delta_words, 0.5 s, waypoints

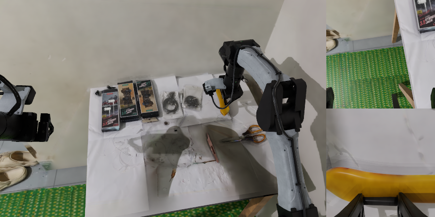R 252 688 583, 0 100 -2, -11 2 99, 35. L -347 495 321, -4 87 49, 100 4 1, 97. Camera 742, 0 79 62, 100 0 0

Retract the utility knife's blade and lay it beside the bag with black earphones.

R right 8 down 10 away 4 ccw 4 close 35 L left 1 cw 1 open 1
